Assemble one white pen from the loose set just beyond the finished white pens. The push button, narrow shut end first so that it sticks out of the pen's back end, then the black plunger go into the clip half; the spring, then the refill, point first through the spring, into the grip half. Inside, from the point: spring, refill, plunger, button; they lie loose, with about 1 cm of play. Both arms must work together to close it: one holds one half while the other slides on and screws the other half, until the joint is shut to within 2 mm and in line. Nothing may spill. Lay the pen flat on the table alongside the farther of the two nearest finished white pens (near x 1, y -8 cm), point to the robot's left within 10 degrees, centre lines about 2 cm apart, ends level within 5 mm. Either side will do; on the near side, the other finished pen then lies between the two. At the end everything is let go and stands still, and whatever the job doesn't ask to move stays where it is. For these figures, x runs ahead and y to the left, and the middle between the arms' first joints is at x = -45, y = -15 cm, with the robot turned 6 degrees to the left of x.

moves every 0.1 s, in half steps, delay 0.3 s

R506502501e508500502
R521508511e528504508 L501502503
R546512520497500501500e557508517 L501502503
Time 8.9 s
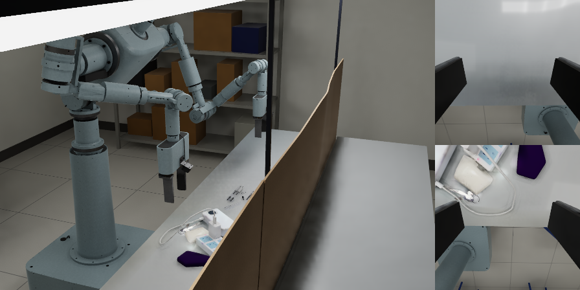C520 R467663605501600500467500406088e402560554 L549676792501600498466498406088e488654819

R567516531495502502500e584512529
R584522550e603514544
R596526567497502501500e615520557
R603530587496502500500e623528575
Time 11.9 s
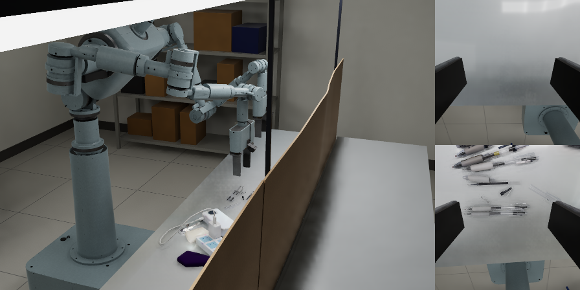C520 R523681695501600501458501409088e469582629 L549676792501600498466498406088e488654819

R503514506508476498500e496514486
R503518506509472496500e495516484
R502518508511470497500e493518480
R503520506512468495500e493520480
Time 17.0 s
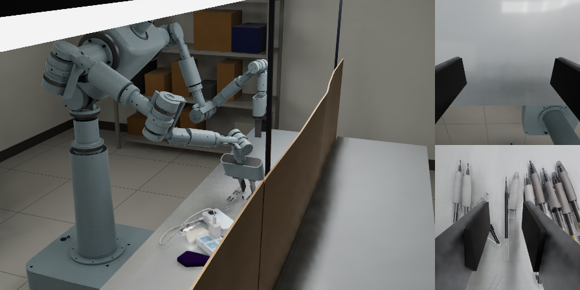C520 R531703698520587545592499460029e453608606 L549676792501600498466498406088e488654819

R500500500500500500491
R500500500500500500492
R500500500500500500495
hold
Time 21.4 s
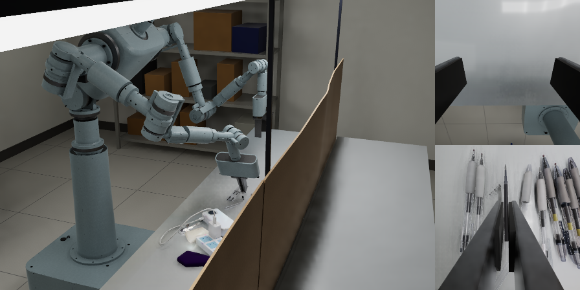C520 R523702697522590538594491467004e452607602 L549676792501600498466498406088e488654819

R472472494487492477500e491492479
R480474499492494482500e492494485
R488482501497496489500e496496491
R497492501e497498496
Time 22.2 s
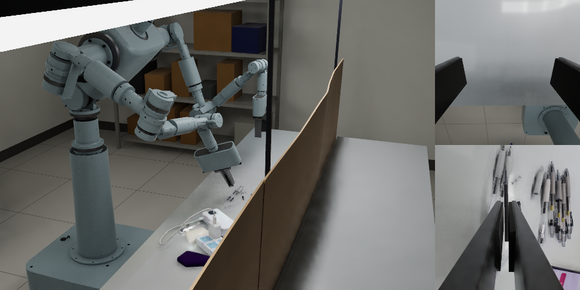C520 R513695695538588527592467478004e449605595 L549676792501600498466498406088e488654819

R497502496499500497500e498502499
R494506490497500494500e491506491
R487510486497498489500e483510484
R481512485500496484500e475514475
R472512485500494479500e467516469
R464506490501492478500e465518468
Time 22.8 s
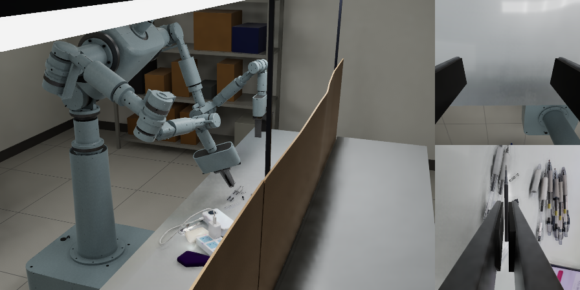C520 R513696693543587526590462479004e447606593 L549676792501600498466498406088e488654819

R458498498503490477500e461518468
R454492505507490479500e461516468
R454488509507490483500e463514471
R458486511508490486500e469512477
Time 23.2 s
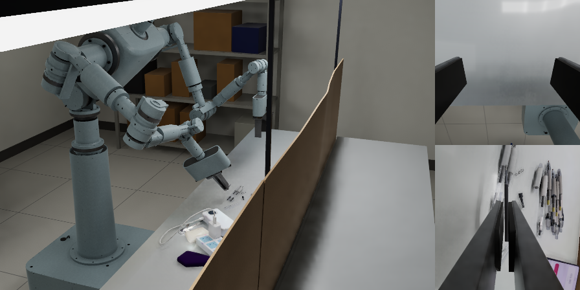C520 R506696691556578530583447483004e440609587 L549676792501600498466498406088e488654819

R465486511507494488500e475508482
R477492506504496493500e485506490
R491498504e495502497
hold
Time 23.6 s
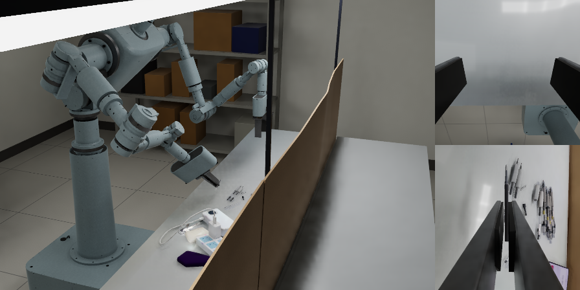C520 R498693694563568538577438485004e434611582 L549676792501600498466498406088e488654819

hold
hold
hold
L501504507e499502506
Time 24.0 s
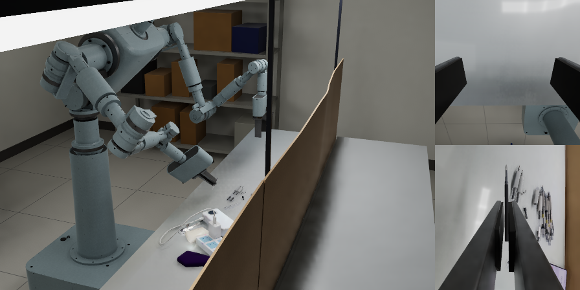C520 R496693695562568539577437486004e432612581 L549676792501600498466498406088e488655820

L501512528502500501500e497504523
L500522555506500501500e493506546
L499530583511502501500e487506570
L496534609512502502500e483504591
L493534632515502501500e477498610
L491530652519504503500e474488625
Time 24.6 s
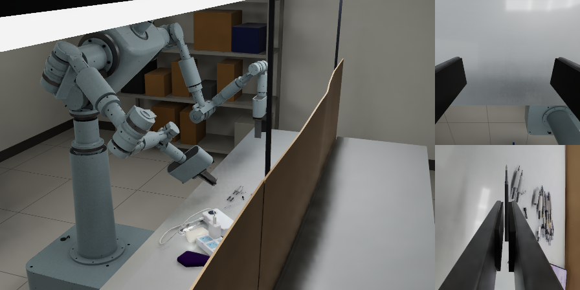C520 R496693695562568539577437486004e432612581 L550680802500600502465502406088e486655829

L488522666520506504500e472474637
L488508675521508502500e468460644
L487492681526510503500e467444646
L488474684529512502500e470426645
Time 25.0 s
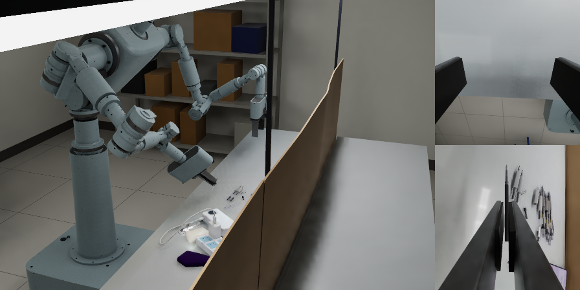C520 R496693695562568539577437486004e432612581 L548687833498599514461512409088e481652854

L490456672526516503500e471408639
L495438661527520505500e480390630
L504424645529522504500e489376614
L510412621529524504500e498366597
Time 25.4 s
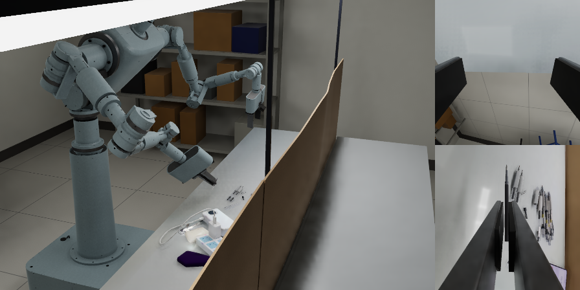C520 R496693695562568539577437486004e432612581 L546682871499595532452528417088e475637884

L517404600528528508500e508358579
L527402573525530509500e519356558
L533404549525532509500e528358540
L536412526524532511500e536364522
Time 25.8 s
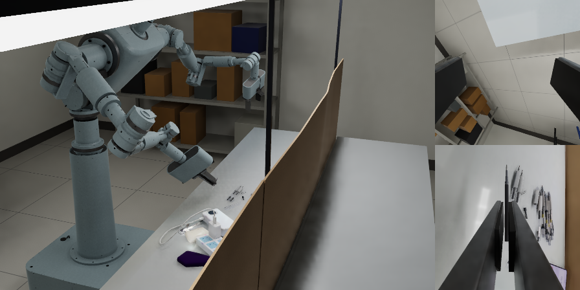C520 R496693695562568539577437486004e432612581 L548664898503586550436540435088e475610905

L538424505521532511500e543374505
L539432487518532512500e546386491
L534446475517528511500e546402482
L532458470515526510500e545418476
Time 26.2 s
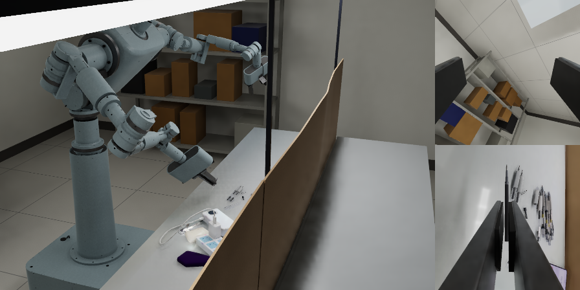C520 R496693695562568539577437486004e432612581 L555648904510579561421544456088e480585912

L524472468513524514500e542434473
L521476470509518509500e534448475
L515486476506514506500e524464481
L508494486504508505500e513480489
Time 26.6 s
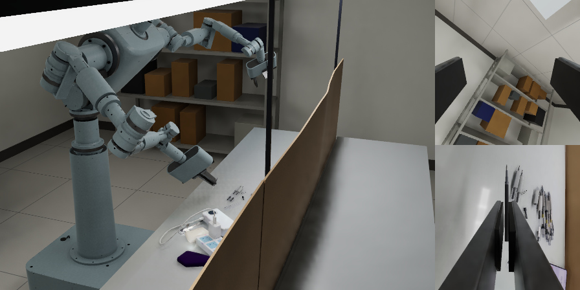C520 R496693695562568539577437486004e432612581 L562637898517572567410539481088e490564908

L503496495e506494494
hold
hold
hold
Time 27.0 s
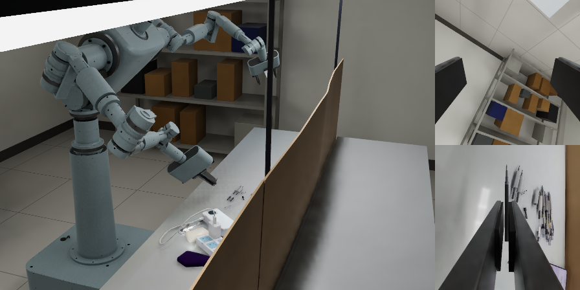C520 R496693695562568539577437486004e432612581 L565635894519571568408537488088e494558905

hold
L503498499e501498498
L515492497504504502500e512486490
L534484491507510504500e527472476
L551480482511514506500e540460460
L565478463511518508500e555456443
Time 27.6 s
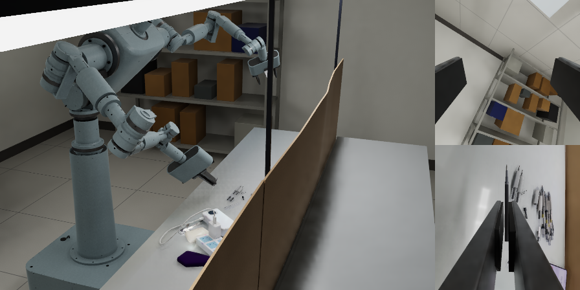C520 R496693695562568539577437486004e432612581 L566634894520570568407536490088e496555903

L580484436512524511500e567458425
L588498404511530513500e578464406
L591516368508536515500e586476387
L586542326506542519500e589496368
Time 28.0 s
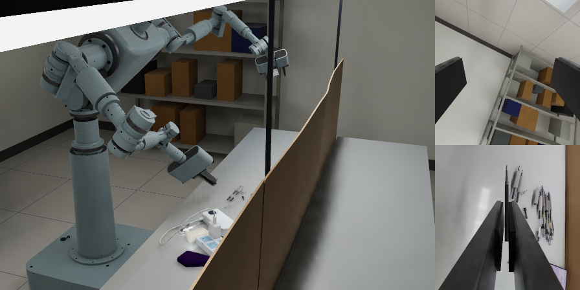C520 R496693695562568539577437486004e432612581 L580630886525566570405530506088e507548891

L569572287502546522500e588520352
L540604252495548527500e580544343
L504632225488550530500e567566336
L462654207484550534500e550586334
